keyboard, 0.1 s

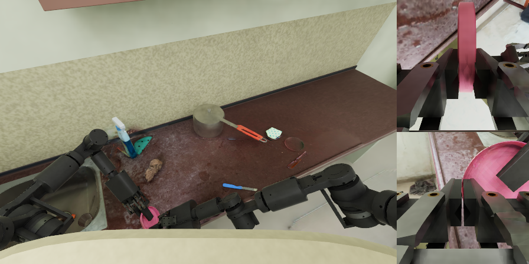R -165 765 197, -77 63 -8, -16 -6 99, 2. L -196 755 244, 58 63 -52, 77 -63 9, 11. Base. Camera 855, 0 74 67, 100 0 0

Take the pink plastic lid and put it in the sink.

R> s1 x2 L> x8
